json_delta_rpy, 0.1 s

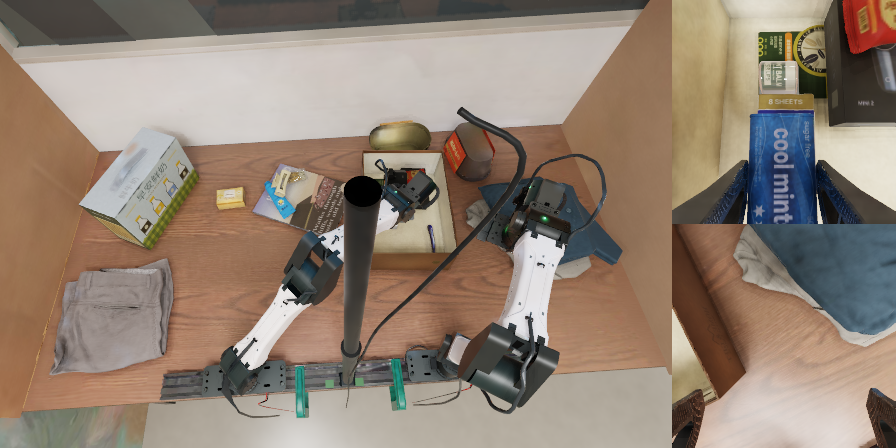R 249 -391 217, 35 -20 -91, -50 -87 0, 92. L 428 -155 95, 57 -2 -82, -7 -100 -3, 40. Camera -104 18 1007, 47 -2 -88, -6 -100 -2

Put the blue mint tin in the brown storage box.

{"right": {"grip": 0.99}, "left": {"position": {"x": 2.1, "y": 0.0, "z": -5.6}, "rotation": {"roll": -0.1, "pitch": -0.2, "yaw": -0.1}, "grip": 0.38}}
